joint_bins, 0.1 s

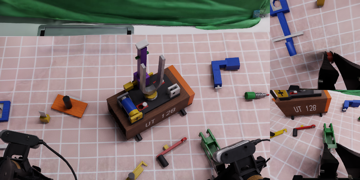R joints 16 90 -14 -10 -27 5, 280 -187 30, 65 30 -70, 42 -91 0, 32. L joints -7 76 -29 -3 32 6, 226 267 40, 25 -5 -97, -20 -98 0, 21. Camera -1 14 861, 49 1 -87, 3 -100 0

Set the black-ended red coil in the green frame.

129 121 127 128 135 129 0 127 125 126 129 133 127 0
